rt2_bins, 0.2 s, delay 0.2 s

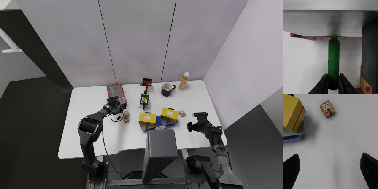R 212 -324 177, 52 2 -86, 3 -100 -1, 82. L 384 199 65, 24 6 -97, 24 -97 0, 13. Camera -127 34 1072, 55 -3 -84, -5 -100 0

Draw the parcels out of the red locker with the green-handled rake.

0 128 128 128 128 128 128 44 130 128 129 125 135 128 255
